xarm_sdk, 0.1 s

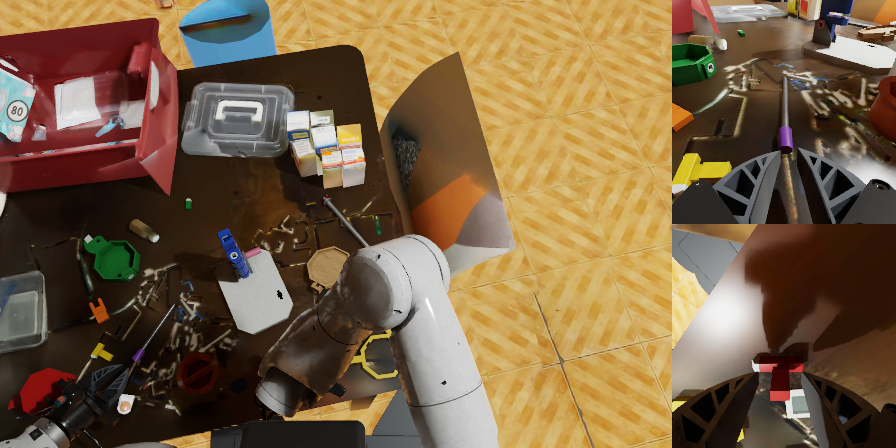R 227 5 46, 21 -16 -96, 58 81 0, 35. L 207 429 36, 74 -44 -51, -48 -87 5, 23. Camera 69 -40 1194, 38 2 -92, 1 -100 -1
right.set_servo_cartesian([226.8, 5.2, 45.7, -179.8, 15.2, 144.5])
right.set_gripper_position(332)
left.set_servo_cartesian([207.4, 428.5, 35.5, 174.0, -59.0, -23.6])
left.set_gripper_position(221)

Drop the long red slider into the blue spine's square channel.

right.set_servo_cartesian([228.3, 4.5, 35.4, -179.8, 15.1, 144.5])
right.set_gripper_position(340)
left.set_servo_cartesian([207.3, 428.5, 35.4, 174.0, -59.1, -23.7])
